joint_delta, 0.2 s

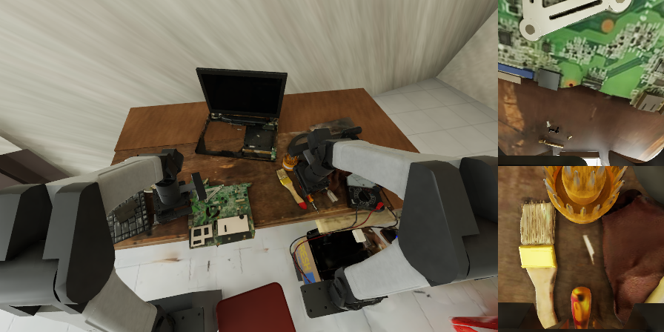R joints -3 97 58 -39 -3 -14, 287 -248 17, 20 4 -98, 19 -98 0, 31. L joints -8 109 68 -52 -11 68, 305 262 13, -4 20 -98, -97 -25 -1, 67. Camera 55 3 587, 56 -9 -82, -17 -99 -1

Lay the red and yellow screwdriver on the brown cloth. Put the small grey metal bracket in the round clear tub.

R501500501501503505501 L503505499503499504499
